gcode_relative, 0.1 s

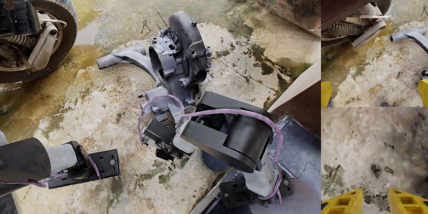R 117 21 56, 10 21 -97, 97 -22 5, 28. L 254 379 486, 45 16 -88, 31 -95 -1, 94. Camera -35 12 899, 33 5 -94, 11 -99 -1

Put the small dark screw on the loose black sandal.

T1 G91 G1 X0.2 Y2.8 Z-7.4 A0.0 B0.0 C0.0 S27.0
